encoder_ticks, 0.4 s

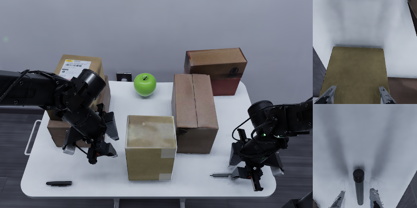R joints 5 88 30 -28 -15 94, 201 -239 34, 1 28 -96, -100 0 -1, 27. L joints -31 93 50 -32 21 -123, 238 87 105, -1 -44 -90, 100 0 -1, 44. Camera -120 -4 698, 65 -3 -76, -2 -100 2
2104,3049,2391,1729,1873,3120,27,1697,3112,2622,1680,2287,651,44

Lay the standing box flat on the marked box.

2178,2879,2316,1799,1877,3184,23,1697,3112,2622,1680,2287,651,45
